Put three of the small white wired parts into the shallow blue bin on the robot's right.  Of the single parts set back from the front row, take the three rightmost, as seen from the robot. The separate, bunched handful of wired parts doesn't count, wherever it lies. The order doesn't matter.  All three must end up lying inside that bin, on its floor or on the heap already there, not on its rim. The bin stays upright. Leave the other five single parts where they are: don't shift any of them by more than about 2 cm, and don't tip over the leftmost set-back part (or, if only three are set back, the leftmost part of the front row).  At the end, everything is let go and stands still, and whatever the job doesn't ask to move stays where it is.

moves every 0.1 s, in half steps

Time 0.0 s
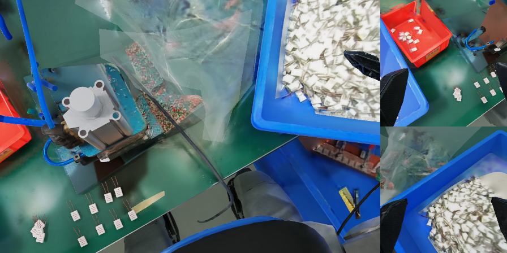C579 R556630310445562556574504567083e583626252 L431633243501559580600496502082e456630185

R481512493497488496460
R465524486494478493460
R447534477494464489460
R436538472493458488475
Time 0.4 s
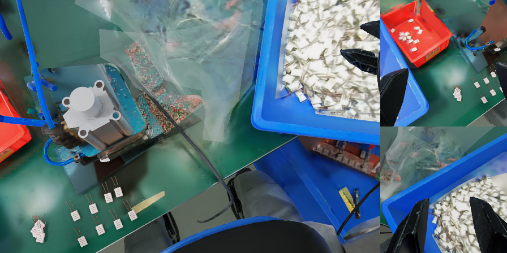C579 R550634307441566547565504576034e583626252 L431633243501559580600496502082e456630185

R432540470493454486487
R431540468494454484500e508484511
R434538467496452485500e508482515
R434536462496452485500
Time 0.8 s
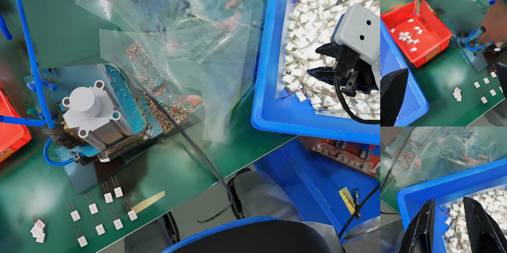C579 R539642302437573527542503590026e583624254 L431633243501559580600496502082e456630185

R436536461497454488500
R441534461498454486500
R444534458499454484500
R446532459501454485500
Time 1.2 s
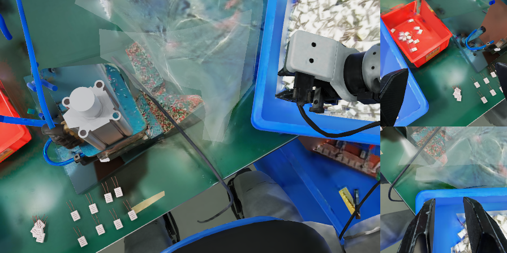C579 R529648295438578508517503599026e582623259 L431633243501559580600496502082e456630185

R450532456502454486500
R453532454502454486500
R456532453505454485500
R457530451505454485500
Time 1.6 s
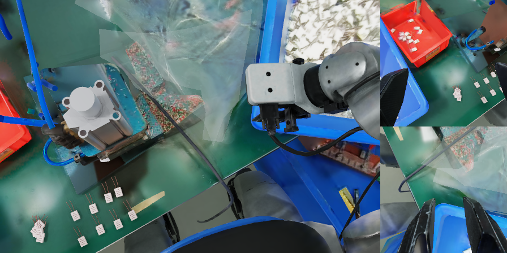C579 R520653287445583493490502599026e580622265 L431633243501559580600496502082e456630185

R458530449507454486500
R460528448507454486500
R460528448507454486500
R459528447507454486500
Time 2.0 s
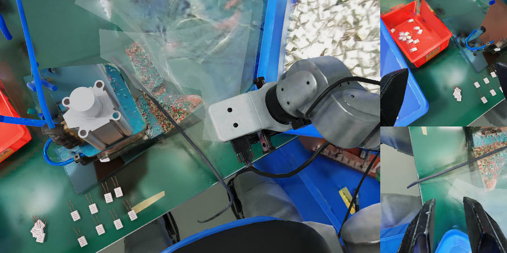C579 R513657278456588483464500593026e574621272 L431633243501559580600496502082e456630185

R459528447509456486500
R459526447510456487500
R458526449510456487500
R458524454513456486500
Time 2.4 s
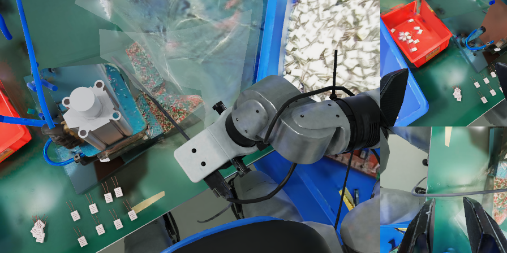C579 R505661269467592477440498580026e562622280 L431633243501559580600496502082e456630185

R459524456515458487500
R460524459517458488500
R456524462516458490500
R452522466518458491500
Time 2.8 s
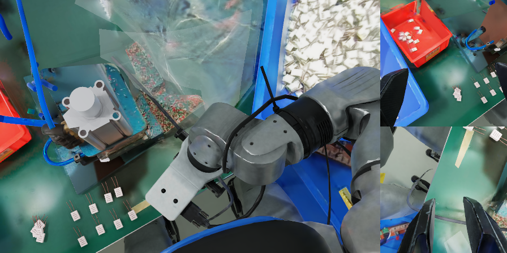C579 R497665262479595478421497562026e547622284 L431633243501559580600496502082e456630185

R447520471519458491500
R445520472520458494500
R440520476520458494500
R438518477521458497500
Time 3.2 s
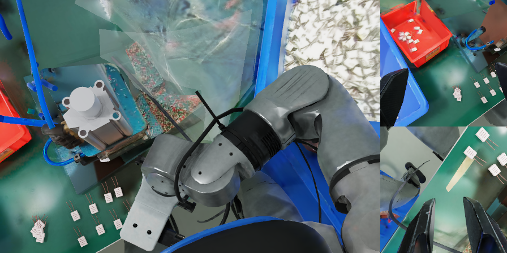C579 R488669256488598484408496540026e531621283 L431633243501559580600496502082e456630185

R433516482522458499500
R433516484522458501500
R429514486522458501500
R433512488521460503500
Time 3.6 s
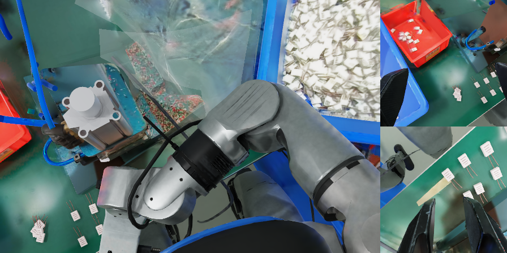C579 R477672252492599494401493515026e518618278 L431633243501559580600496502082e456630185

R450508494516472503500
R458504496514476504500
R461502495511478505500
R459500494511478505500
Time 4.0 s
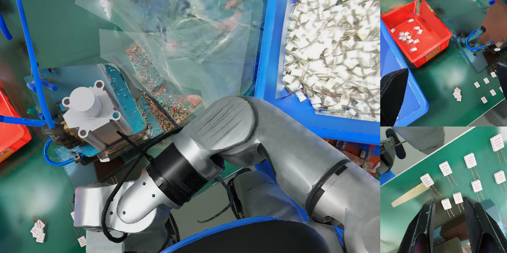C579 R471674251492600499400492500026e512616273 L431633243501559580600496502082e456630185

R466500497509482504500
R475498497506488505500
R478498496505490504500
R478496496505490504500
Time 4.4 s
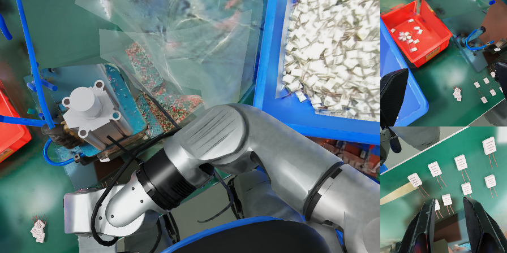C579 R468675251491600502401491494026e510616271 L431633243501559580600496502082e456630185

R476496495505488504500
R478496496506490505500
R478496496506488505500
R480496495505490504500
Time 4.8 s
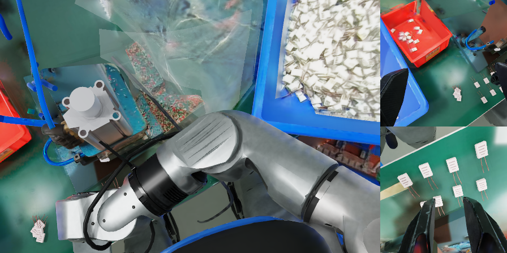C579 R465675250490599504401490488026e508616269 L431633243501559580600496502082e456630185

R486496498503494504500
R490494498
R490494498
R490494498
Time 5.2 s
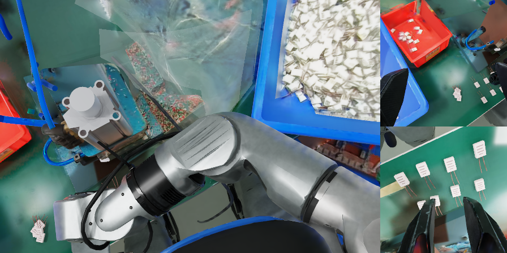C579 R464676250490599504401490488026e508615269 L431633243501559580600496502082e456630185

R490494498
R493492497
R491492496
R492492494
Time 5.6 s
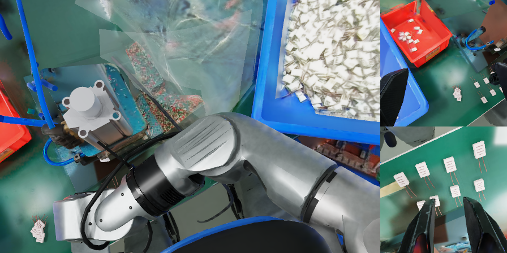C579 R464676250490599504401490487026e508615268 L431633243501559580600496502082e456630185

R492494498
R493494497
R493494497
R493492497
R493492497
R493494497
R492494498
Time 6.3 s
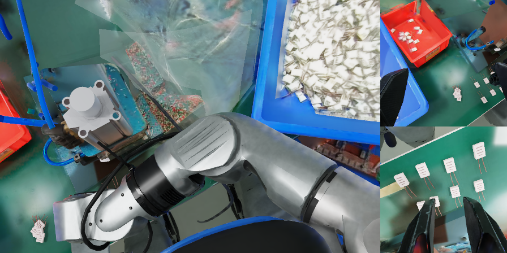C579 R464676250490599504401490487026e508615268 L431633243501559580600496502082e456630185

R492494498
R492494498
R492494498
R492494498
R492494498
R495496497
R496496498
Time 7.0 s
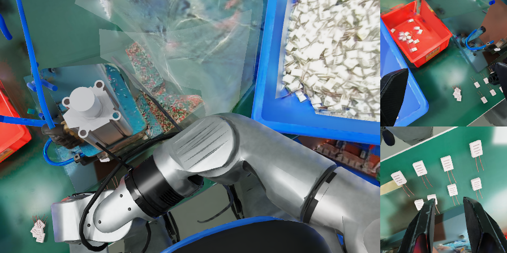C579 R464675250489599505401490487026e508615268 L431633243501559580600496502082e456630185

R499498497
hold
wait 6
R496502500
R492506503
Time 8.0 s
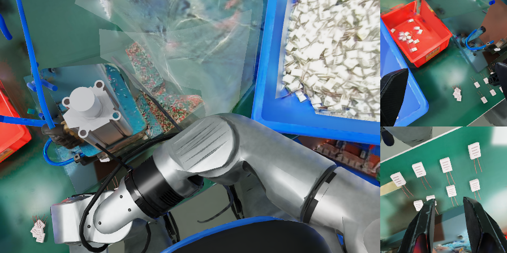C579 R463675250488599504402489486026e507615268 L431633243501559580600496502082e456630185

R491512505
R492514503
R495514502
R496512503
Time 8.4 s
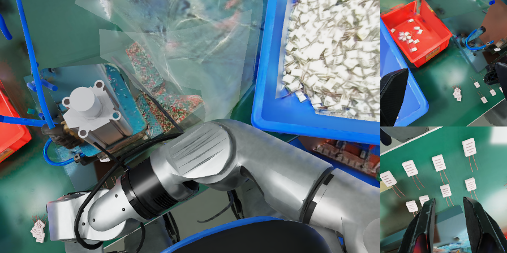C579 R461677251488599505402488486026e507616266 L431633243501559580600496502082e456630185

R499514502
R500516500
R500518500
R500518500
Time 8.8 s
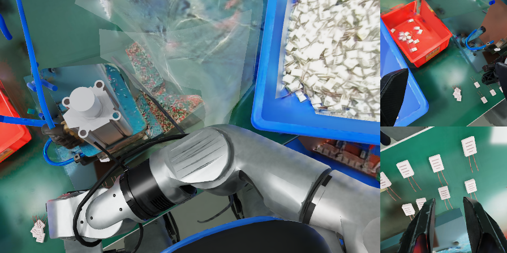C579 R461679251487599504402488487026e506617265 L431633243501559580600496502082e456630185

R500514500
R502514501
R503516499
R505518498
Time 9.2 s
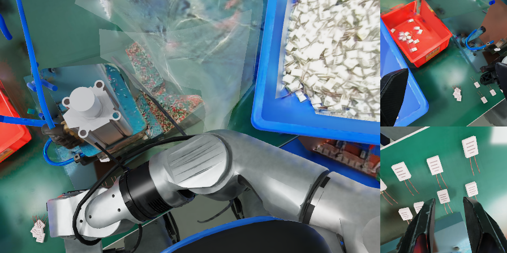C579 R460681251488599504402488487026e506617264 L431633243501559580600496502082e456630185

R504516497
R504514500
R503512499
R504512502
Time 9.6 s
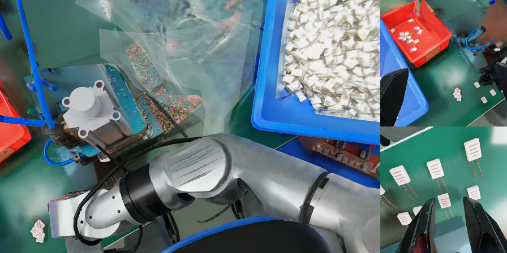C579 R460682251488599504402489487026e506618263 L431633243501559580600496502082e456630185

R500500500
R500500500
R502498501
R504500502
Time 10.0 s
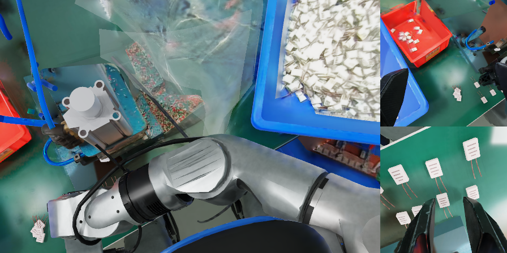C579 R460682251488599504402488486026e506618263 L431633243501559580600496502082e456630185

R504502500
R502506501
R502506501501502498475
R504506502501502498475
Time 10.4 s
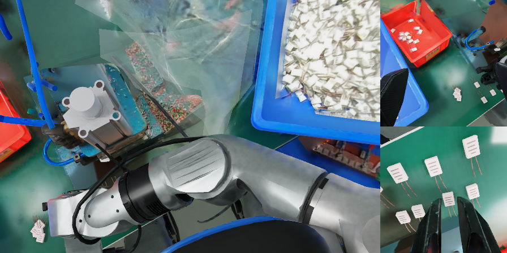C579 R460682251488599505402488487012e506618263 L431633243501559580600496502082e456630185

R505504498501500498487
R504504497500498500491
R504504500501500498491
R504504502501500498491
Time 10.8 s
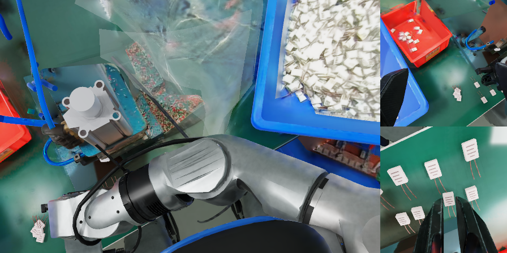C579 R460682251487599504402488487010e506618263 L431633243501559580600496502082e456630185

R504482502
R504458500
R503462495
R503482495
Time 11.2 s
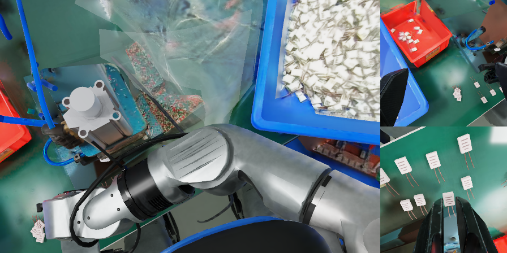C579 R460677251487599505402488486010e506616265 L431633243501559580600496502082e456630185

R504498497
hold
hold
R503502504
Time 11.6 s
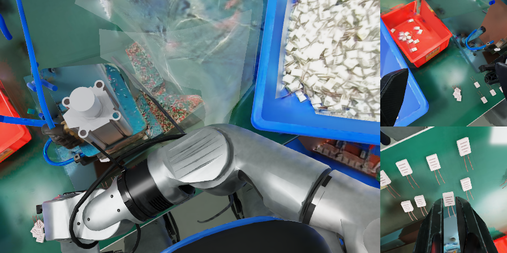C579 R460676251488599504402488486010e507616266 L431633243501559580600496502082e456630185

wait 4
R531492506493508497491
R558482512487516494491
R556482504487516494491
R554478494486514496491
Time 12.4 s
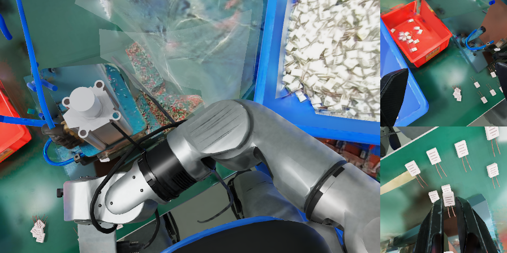C579 R468675254491600501400491495010e512616273 L431633243501559580600496502082e456630185

R561476498484518497491
R570476511482522496491
R571474505479522497491
R570472506479522497491
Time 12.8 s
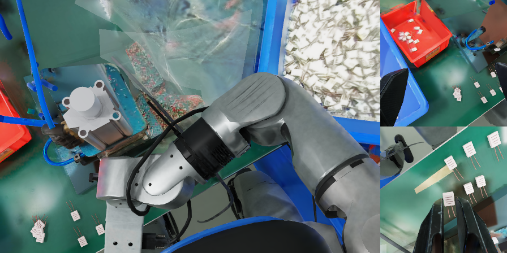C579 R481671257494600493401495510010e522617281 L431633243501559580600496502082e456630185

R565474508483522499491
R564474510482520500491
R567474514481522502491
R561476516483522503491
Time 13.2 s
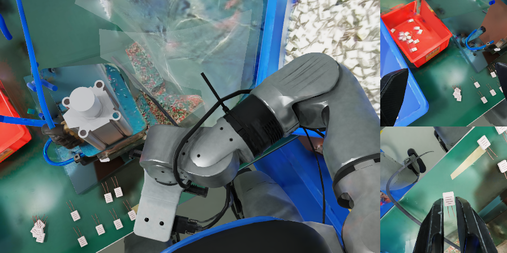C579 R494668261494599484403499526010e536617286 L431633243501559580600496502082e456630185

R558472514484522506491
R559470519484522506491e586480510
R556472522487522505491e586474505
R552470522486520507491
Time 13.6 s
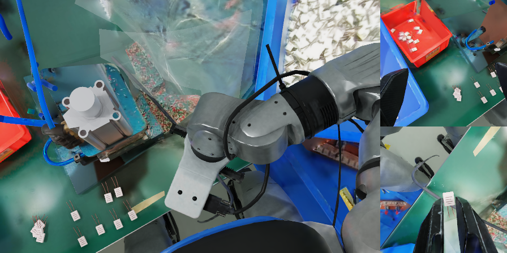C579 R505664266490597477409500541010e552614287 L431633243501559580600496502082e456630185

R552470527486522507491
R553468534488524507491
R547466536489522508491
R547466540489522510491
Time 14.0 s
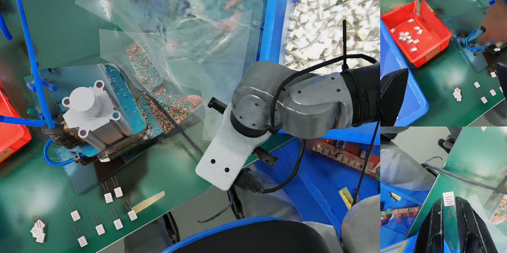C579 R515660272485595473416502555010e567608284 L431633243501559580600496502082e456630185

R545468545489522508491
R545472550491526509491
R546476553491528509491
R543480549493526510491
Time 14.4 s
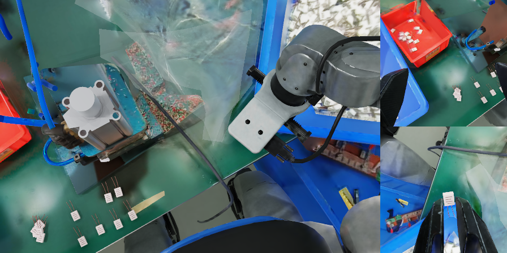C579 R525656281477593471427503568010e577602278 L431633243501559580600496502082e456630185

R541488553494526513491
R545498554494530513491
R538502547495526511491
R537514544495528511491
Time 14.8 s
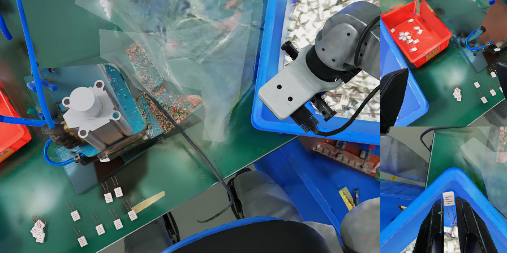C579 R532657289468590471438503578010e581600274 L431633243501559580600496502082e456630185

R540528546497532512491
R537526539498528508491
R529536536500528509491
R525550532499528511491
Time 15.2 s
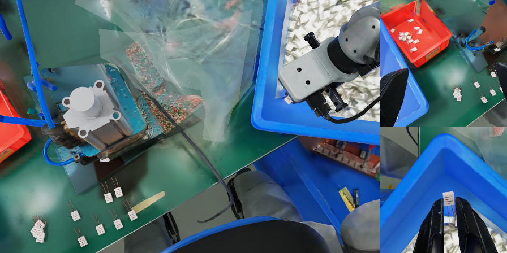C579 R538663295459588475451502587010e581603273 L431633243501559580600496502082e456630185

R527552528498528510491
R528554524498526508491
R526560519498526508491
R522556515499522506491
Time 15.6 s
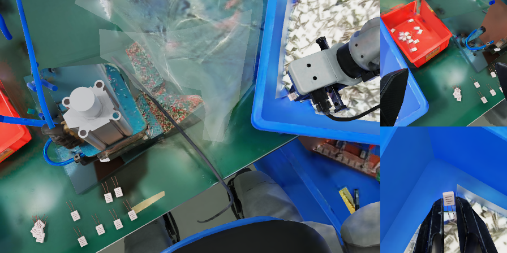C579 R541673298451585481465501594010e580610272 L431633243501559580600496502082e456630185

R521544512501518503491
R516528508502510501491
R512518503e496520494
R508508502500502500517
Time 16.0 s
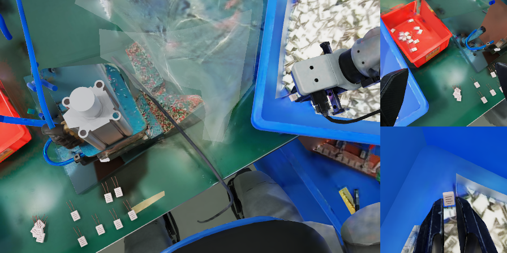C579 R543679299449584483471501596011e579614271 L431633243501559580600496502082e456630185

R507502503501500498517
R506498505501500498513
R504500506
R504498506
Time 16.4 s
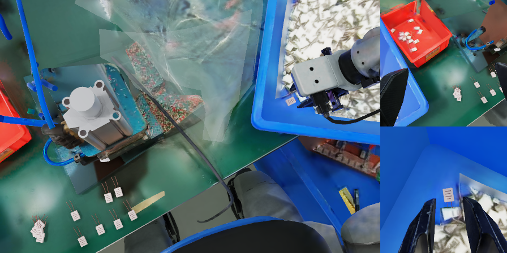C579 R543679298449584482469502595025e579615271 L431633243501559580600496502082e456630185

R504498506
R504498506
R502476505504498497500
R500454504504492497500
R491422496503482493500
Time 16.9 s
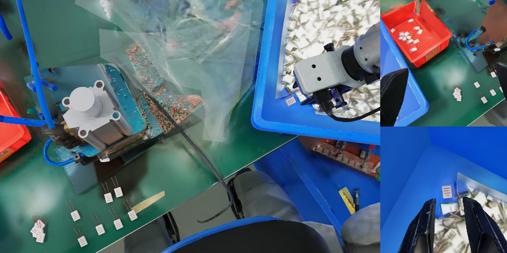C579 R544674299452586482466501594025e580611271 L431633243501559580600496502082e456630185

R477402487503474495500
R461400471502466490500
R447410457502462490500
R441438448503464488500
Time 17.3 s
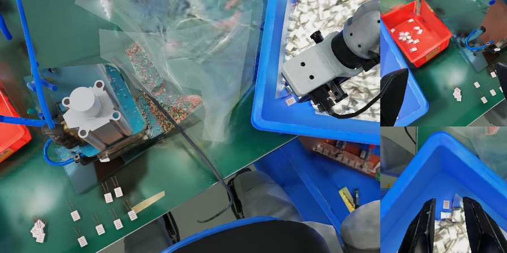C579 R537658294461589475447501585025e582602273 L431633243501559581600496502082e456630185

R441462443505466489500
R456482453504474491500
R459500452504476491500
R452512451505476489500
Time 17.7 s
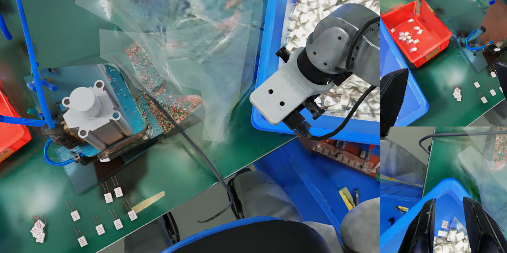C579 R527655286470591472433501575025e579602275 L431633243501559581600496502082e456630185

R451516450507476490500
R452522451508476488500
R454528452510478489500
R450532452510476489500
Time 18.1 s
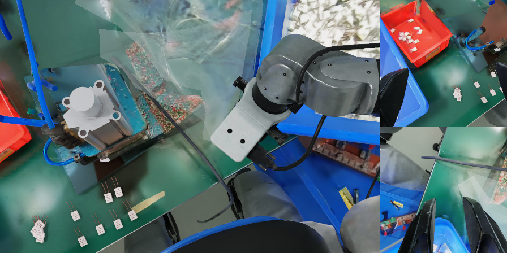C579 R517658277478593472422501563025e571608281 L431633243501559581600496502082e456630185

R451534455511476490500
R450532456511476490500
R452532457513476491500
R448530460514476489500
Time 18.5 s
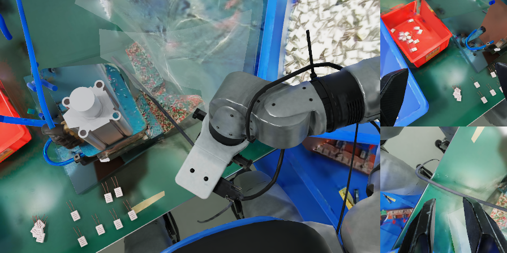C579 R506663268487596475413501549025e556614286 L431633243501559581600496502082e456630185

R445528463516476490500
R448526469515480492500
R448526473517480492500
R439526474518478495500
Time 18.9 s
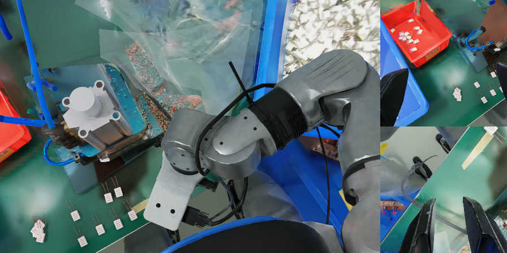C579 R496667262493598482407500536025e539617286 L431633243501559581600496502082e456630185

R437524475518478495500
R436524481520482496500
R433524484521482499500
R431524483522482501500
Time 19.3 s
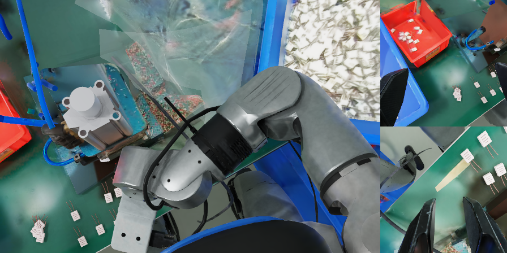C579 R484671256497600492403499523025e523618281 L431633243501559581600496502082e456630185

R432524490520482500500
R438520495519484502500
R447518499517488501500
R456514499513490501500
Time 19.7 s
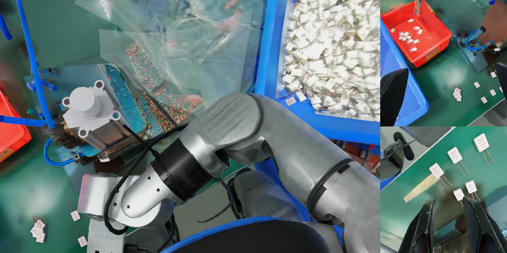C579 R474675254497600501401497514025e514617274 L431633243501559581600496502082e456630185

R469510501508494502500
R477510502507494503500
R479512501505494503500
R478512499505492503500
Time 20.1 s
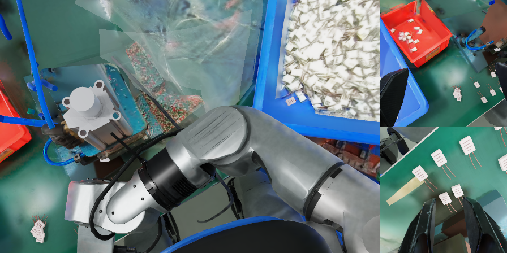C579 R470677255496600504401495511025e511617271 L431633243501559581600496502082e456630185

R482510500505494503500
R487508500506496501500
R489510499
R492512498
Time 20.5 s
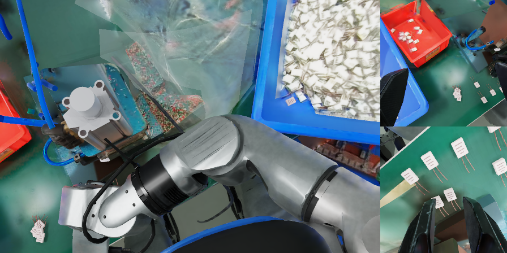C579 R468678255496600507401495510025e509618268 L431633244501559581600496502082e456630185

R493514501
R496510498
R497504496
R497502496
